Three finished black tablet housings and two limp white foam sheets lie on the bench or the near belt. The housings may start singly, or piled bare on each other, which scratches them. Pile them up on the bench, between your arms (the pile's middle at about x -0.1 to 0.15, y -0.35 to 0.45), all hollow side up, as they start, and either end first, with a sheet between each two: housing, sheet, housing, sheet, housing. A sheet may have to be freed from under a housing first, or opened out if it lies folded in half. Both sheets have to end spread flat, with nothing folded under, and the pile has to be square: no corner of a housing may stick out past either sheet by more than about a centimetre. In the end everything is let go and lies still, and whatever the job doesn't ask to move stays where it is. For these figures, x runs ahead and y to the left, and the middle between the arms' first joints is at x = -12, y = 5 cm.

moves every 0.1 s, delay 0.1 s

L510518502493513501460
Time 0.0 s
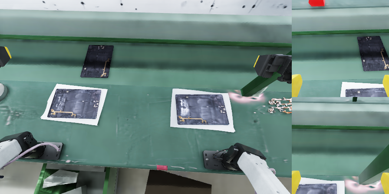C565 R597586320505554584600498495094 L376585332507552585600501491094

L520536504486525502460
L529549507481536505460
L533551508482543507467
L535547507486546510479
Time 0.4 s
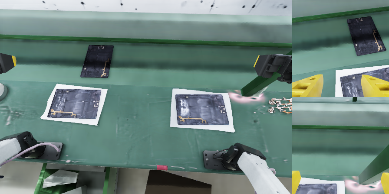C565 R597586320505554584600498495094 L381599332522569569596497472036

L536543508489548511495
L536539508492549513500
L534538510494548514500
L532535512496548516500
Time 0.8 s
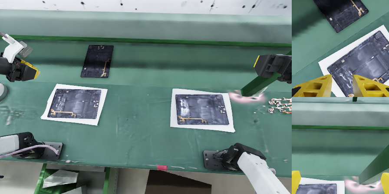C565 R597586320505554584600498495094 L391619333540585535574493434023

L528537512497547518500
L525540513499546520500
L524542513500545520500
L521542513502543521500
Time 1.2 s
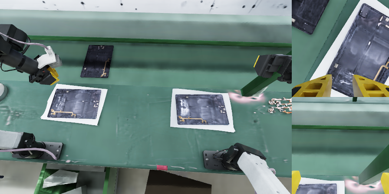C565 R597586320505554584600498495094 L402637333533594503531492405023

L519543516504542520500
L511539514505529514500
L505536513505517508500
L501522507503508504500
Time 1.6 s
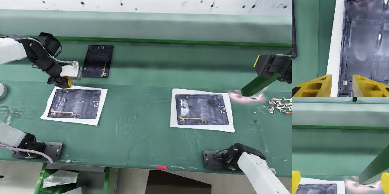C565 R597586320505554584600498495094 L407650336519598497502497400023

L500514498499505502500
L502506498499504501500
L503504500500504500500
L503504500500504500500
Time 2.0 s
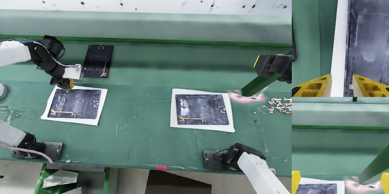C565 R597586320505554584600498495094 L406654337516599498499498400023

L504504500500503500500
L503504500
L502503499
hold
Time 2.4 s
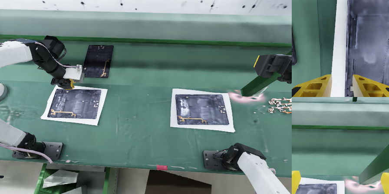C565 R597586320505554584600498495094 L407654337516599498496498400023

hold
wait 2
L500508497499502499500
L500515494499504499500
L500513494499504499500
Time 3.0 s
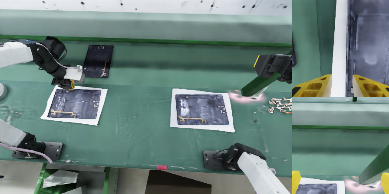C565 R597586320505554584600498495094 L407657337516599498494499400023

L500506496
hold
hold
hold
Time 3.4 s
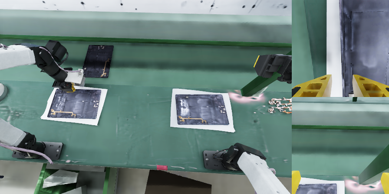C565 R597586320505554584600498495094 L407659336515599496492498400023

hold
hold
L501501500
L501503500
L501505499
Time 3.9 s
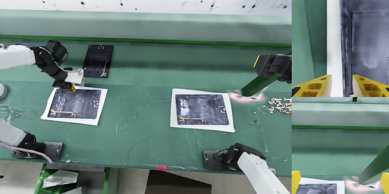C565 R597586320505554584600498495094 L407659336516599497492498400023

L500506499
L500506499
L500507499
L500507499
